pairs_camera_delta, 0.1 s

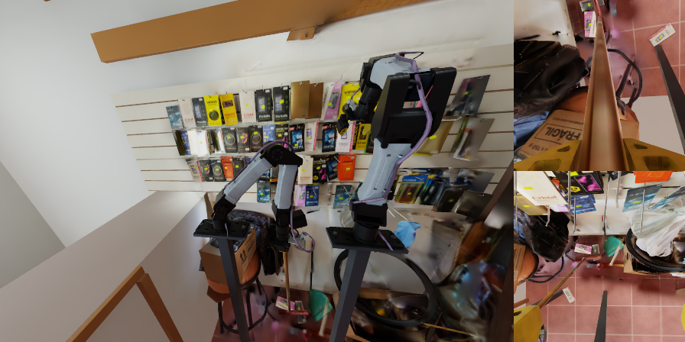R 414 -165 617, 12 62 77, 99 0 -15, 82. L 133 368 706, 15 82 55, -28 57 -77, 22. Camera 672, -7 -93 -36

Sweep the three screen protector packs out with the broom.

R: position x=+0 y=+0 z=+0 rotation rx=+0.0 ry=+0.1 rz=+0.0 grip=+1 | L: position x=+3 y=-12 z=+43 rotation rx=+4.2 ry=+2.1 rz=+3.5 grip=-22
